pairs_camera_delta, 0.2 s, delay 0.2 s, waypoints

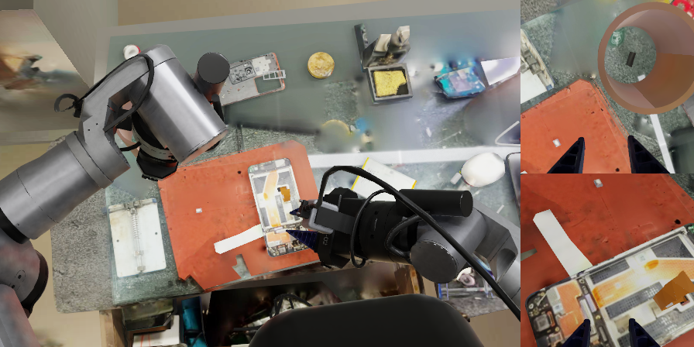R 53 79 1079, -77 -2 64, 20 -96 21, 28. L -144 -40 993, -22 12 97, 24 -95 17, 32. Camera 1090, 0 -22 -97

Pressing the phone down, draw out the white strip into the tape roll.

R: position x=+4 y=+4 z=+4 rotation rx=-0.5 ry=+0.8 rz=-0.3 | L: position x=+36 y=+44 z=+1 rotation rx=-0.8 ry=+3.2 rz=-15.0 grip=+1
